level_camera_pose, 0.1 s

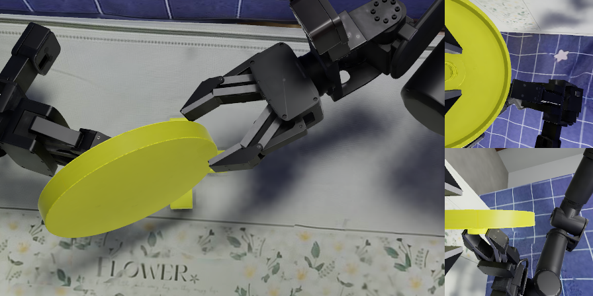R -17 614 172, -86 21 -46, -44 13 89, 58. L -109 635 148, 95 -6 -31, -1 -99 14, 40. Camera 840, 0 97 25, 100 0 0
R496653293414521454456513589058 L473659287595494469499401514040

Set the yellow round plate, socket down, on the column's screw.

R495654292414521453455513588016 L473659287595494469499401514000
